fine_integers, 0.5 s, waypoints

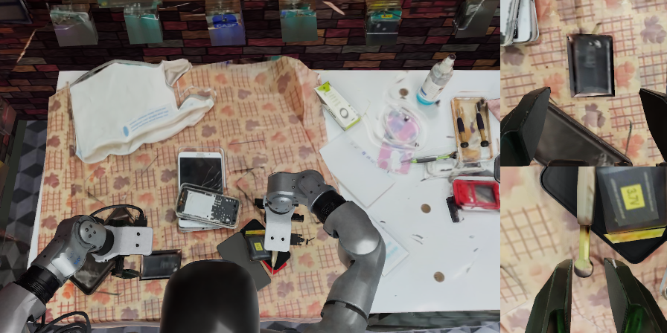R 286 -102 52, -9 1 -100, 16 99 0, 22. L 218 178 101, -3 -43 -90, -100 6 1, 71. Camera -5 -28 1027, 40 -2 -92, -4 -100 0
28644,-10238,5154,-2458,-30402,-81,2215,21802,17790,10093,19093,-20288,4218,7127

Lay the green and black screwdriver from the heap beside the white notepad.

28812,-10363,2450,-2356,-30508,75,2224,21789,17795,10104,19056,-20311,4249,7188
